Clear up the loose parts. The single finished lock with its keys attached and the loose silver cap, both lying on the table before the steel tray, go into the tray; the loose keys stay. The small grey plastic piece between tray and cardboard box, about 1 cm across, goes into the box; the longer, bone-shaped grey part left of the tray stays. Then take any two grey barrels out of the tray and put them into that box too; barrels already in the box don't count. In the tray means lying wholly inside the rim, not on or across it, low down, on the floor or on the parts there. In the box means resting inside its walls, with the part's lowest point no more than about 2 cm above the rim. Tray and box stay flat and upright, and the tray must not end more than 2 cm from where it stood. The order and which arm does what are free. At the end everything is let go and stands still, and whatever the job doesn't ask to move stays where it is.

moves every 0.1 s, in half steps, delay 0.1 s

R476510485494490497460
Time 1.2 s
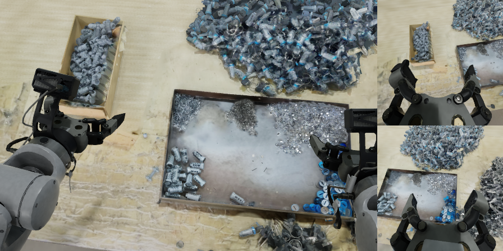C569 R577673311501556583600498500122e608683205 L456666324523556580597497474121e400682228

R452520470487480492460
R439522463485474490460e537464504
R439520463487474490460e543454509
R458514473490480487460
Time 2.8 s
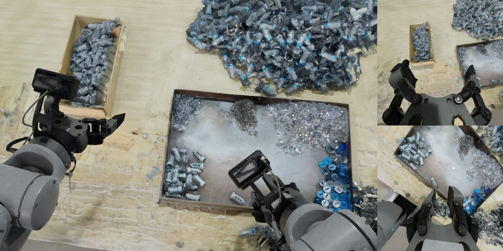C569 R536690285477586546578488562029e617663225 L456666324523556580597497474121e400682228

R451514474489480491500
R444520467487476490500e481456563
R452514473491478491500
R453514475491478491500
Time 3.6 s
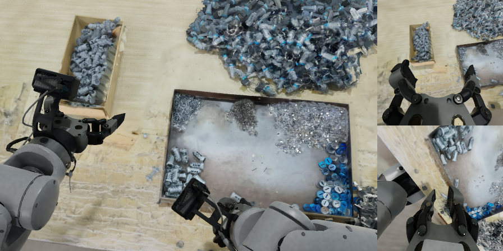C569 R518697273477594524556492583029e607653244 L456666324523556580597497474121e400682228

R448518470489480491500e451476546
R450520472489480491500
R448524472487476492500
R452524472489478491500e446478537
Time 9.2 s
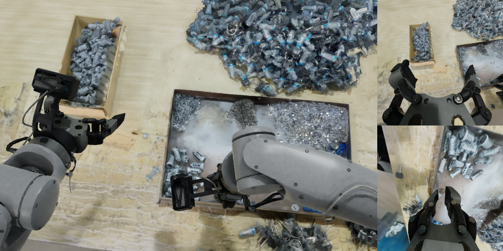C569 R519709290481598497486500599016e598630255 L456666324523556580597497474121e400682228

R533550542500484500490
R521542522498490498490
R509534507
R500534502
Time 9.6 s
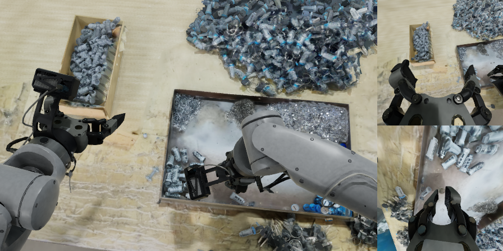C569 R524716298481598496477500597016e598634256 L456666324523556580597497474121e400682228

R502528498500500500514
R502514496500500500513
R500500498500500500510
R502492500
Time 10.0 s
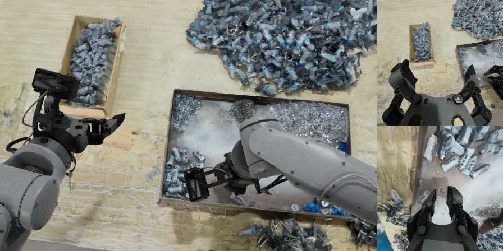C569 R524720298481598496476500597027e597635256 L456666324523556580597497474121e400682228

R502458500
R502426502
R501444508
R503480508
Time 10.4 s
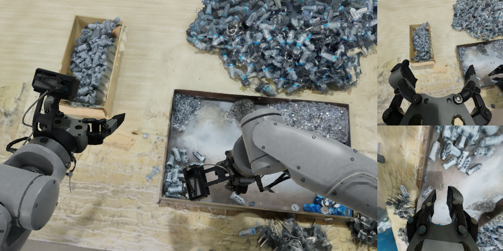C569 R524712297481598495476500597027e598632256 L456666324523556580597497474121e400682228

R504500502
R504502500
R504502500
hold
hold
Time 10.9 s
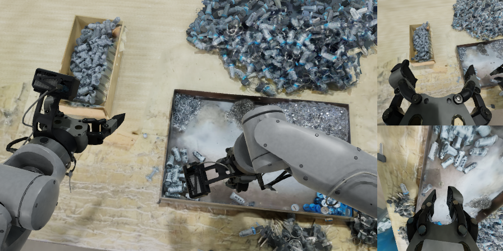C569 R524710298481598496476500597027e599630255 L456666324523556580597497474121e400682228

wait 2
R510490481
R518478462500498498500
R524478445
R525484439502498498500
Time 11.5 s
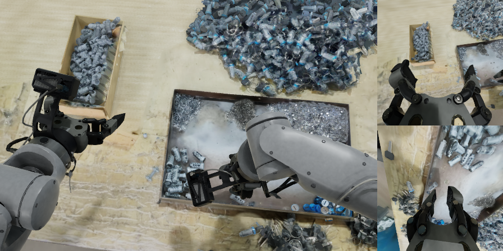C569 R526708292482598496476500597027e602629253 L456666324523556580597497474121e400682228

R527490438500496498500
R525494439500496498500
R527498440502498498500
R523500443502498498500
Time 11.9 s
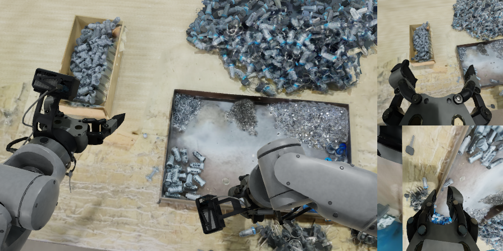C569 R531707280484599495473500596027e609627247 L456666324523556580597497474121e400682228

R514498468
R511506476
R512512478502500498500
R509516473
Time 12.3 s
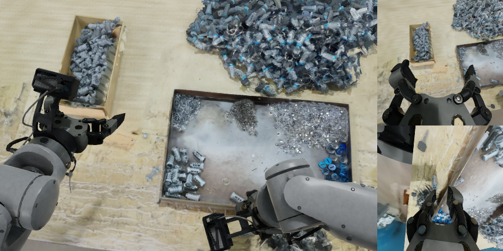C569 R535707273485599497472499596027e613627243 L456666324523556580597497474121e400682228

R507514477
R506510483498498500500
R501510492
R500512496
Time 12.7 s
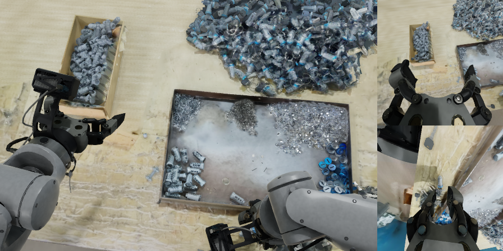C569 R536710269486599496471500596027e615629241 L456666324523556580597497474121e400682228

R500514496
R498514498
R498514498
R498512498
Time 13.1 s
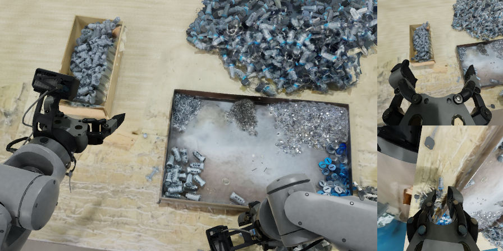C569 R536713269486599496471500596027e615630241 L456666324523556580597497474121e400682228

R498506498
hold
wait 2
R498512500
R500526498
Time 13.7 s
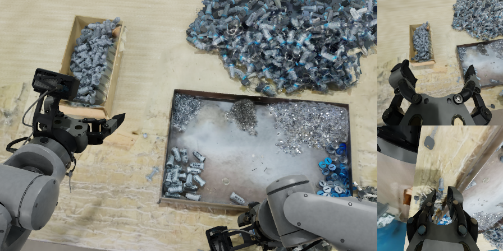C569 R536714269486599496471500596027e615631241 L456666324523556580597497474121e400682228

R502532496
R500530496
R500522496
R500516498
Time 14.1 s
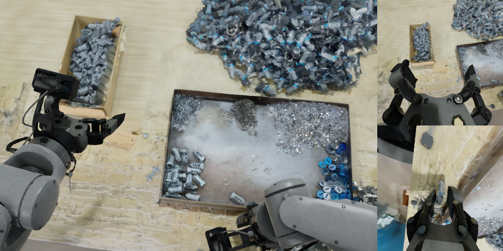C569 R536720268486599496471500596027e614633242 L456666324523556580597497474121e400682228

R500508500500500500473
R500504500500500500473
R500500498500500500484
R500500498500500500488
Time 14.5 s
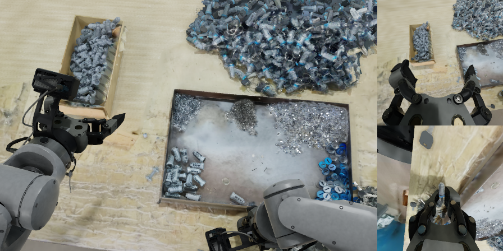C569 R536721268486599496471500596013e614634242 L456666324523556580597497474121e400682228

R500500500500500500488
R500500500500500500488
R500488498
R500476498
R500442504
R501416506
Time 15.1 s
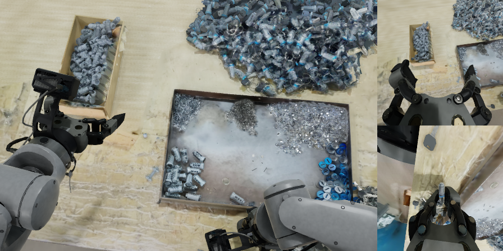C569 R536717267486599495472501596013e614633242 L456666324523556580597497474121e400682228

R499440510
R501476510
R502496502
hold
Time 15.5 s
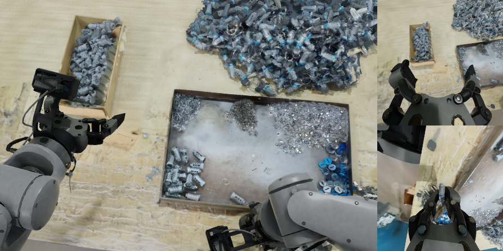C569 R536708268486599496471500596013e615628241 L456666324523556580597497474121e400682228

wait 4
R510500529500508500490
R519500558500518500490
R517500558500518500490
R515502557500516500490
R516504565500518500490
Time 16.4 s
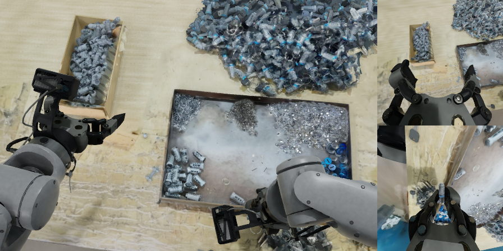C569 R540708277486599497481500598013e615628241 L456666324523556580597497474121e400682228

R521506572502520500490
R512506547500514500490
R509524539500514500490
R511542543500518502490
